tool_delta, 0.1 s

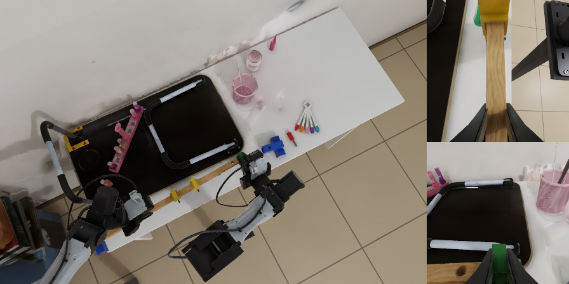R 94 1115 251, -49 31 81, 87 6 50, 12. L -204 1135 80, 63 74 22, 49 -17 -86, 16. Camera 1249, 0 97 26, 100 0 0

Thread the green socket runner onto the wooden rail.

R508509497498501493496 L498502499499499499484
